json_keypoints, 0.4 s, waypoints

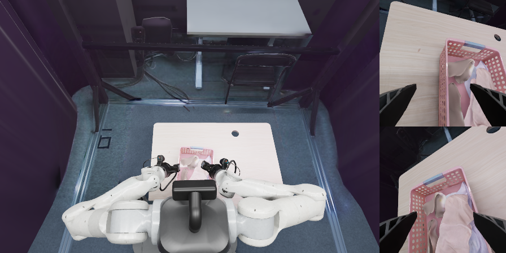R 334 -109 182, 63 25 -73, -21 -86 -47, 78. L 347 98 153, 55 -32 -77, -8 -94 33, 79. Camera -119 32 1367, 51 -3 -86, -1 -100 3
{"right": {"points": [257.6, -138.7, 269.5, 344.0, -67.0, 204.7, 323.4, -151.1, 158.5]}, "left": {"points": [281.7, 136.7, 245.9, 343.3, 51.8, 169.5, 351.6, 144.4, 136.9]}}

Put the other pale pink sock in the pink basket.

{"right": {"points": [257.6, -139.0, 269.5, 344.4, -67.2, 204.7, 323.0, -152.6, 158.1]}, "left": {"points": [282.2, 139.0, 245.2, 344.0, 54.5, 168.3, 352.0, 148.4, 136.1]}}
